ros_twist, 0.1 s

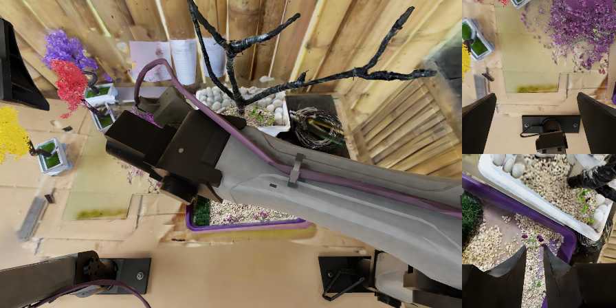R 267 25 171, 75 -8 -65, 40 -74 54, 18. L 274 353 304, 47 0 -88, -1 -100 -1, 87. Camera 66 6 547, 42 0 -91, -1 -100 -1

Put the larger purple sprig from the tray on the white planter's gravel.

right_twist: {linear: {x: 0.114, y: 0.060, z: 0.001}, angular: {x: 0.00, y: -0.66, z: -0.19}}
right_gripper: {position: 0.000}
left_twist: {linear: {x: 0.000, y: 0.000, z: 0.000}, angular: {x: 0.00, y: 0.00, z: 0.00}}
left_gripper: {position: 0.087}
